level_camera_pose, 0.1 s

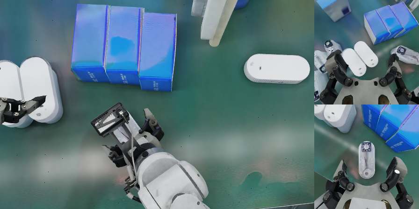R -70 786 105, -41 73 55, 80 0 60, 120. L -295 715 194, 34 60 72, 90 0 -43, 120. Camera 913, 0 98 20, 100 0 0
R483697276459573555580500560120 L426679299534560572590500457120

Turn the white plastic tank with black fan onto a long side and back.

R482697276459573555580500560120
